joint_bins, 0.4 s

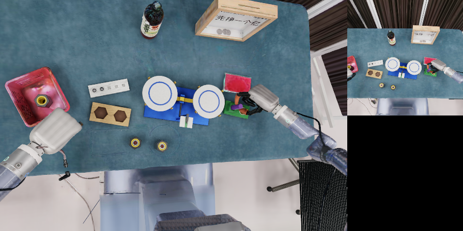R joints 49 -79 -8 -55 -104 52 55, 419 -225 69, -35 62 -70, 87 49 0, 17, tips -12 100 116, -26 122 138, -29 76 89, -43 78 74, -58 79 61. L joints 3 -73 -74 -72 29 -53 103, 336 366 151, -18 -18 -97, 69 -72 0, 0, tips 2 101 106, 25 107 138, 23 80 76, 40 82 68, 57 81 60. Camera 350 246 894, 5 -25 -97, -3 -97 25

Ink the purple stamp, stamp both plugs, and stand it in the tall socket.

128 127 128 128 129 127 126 51 128 128 128 128 128 128 128 128 128 128 128 128 128 128 128 128 128 128 128 128 128 128 0 128 128 128 128 128 128 128 128 128 128 128 128 128 128 128
